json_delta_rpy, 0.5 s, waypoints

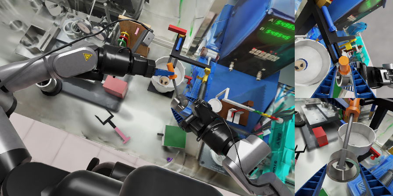R 370 -60 176, 47 69 -55, 84 -53 5, 68. L 435 27 264, 32 -87 -37, -35 -48 81, 31. Camera 159 44 882, 26 3 -96, 33 -94 6

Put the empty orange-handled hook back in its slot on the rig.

{"right": {"position": {"x": 0.0, "y": 0.0, "z": -0.1}, "rotation": {"roll": 0.0, "pitch": -0.1, "yaw": 0.0}, "grip": 0.50}, "left": {"position": {"x": 4.4, "y": -10.2, "z": -3.2}, "rotation": {"roll": 0.0, "pitch": -0.2, "yaw": 0.1}, "grip": 0.32}}
